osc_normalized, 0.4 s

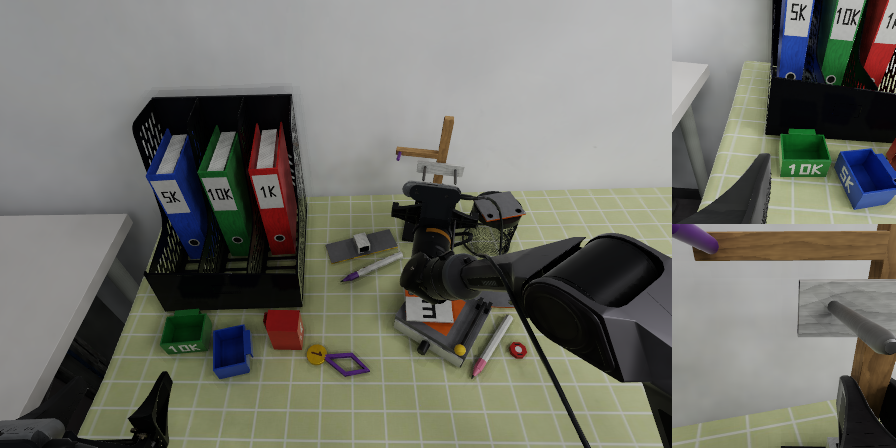R 543 -139 98, 97 -24 -11, -24 -97 1, 16. L 172 294 156, 96 -2 -29, 0 -100 9, 100. Camera 23 24 591, 67 4 -74, 0 -100 -5

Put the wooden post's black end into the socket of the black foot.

[-0.006, -0.005, -0.080, 0.000, 0.000, 0.000, 1.00, 0.000, 0.000, 0.000, 0.000, 0.000, 0.000, -1.00]
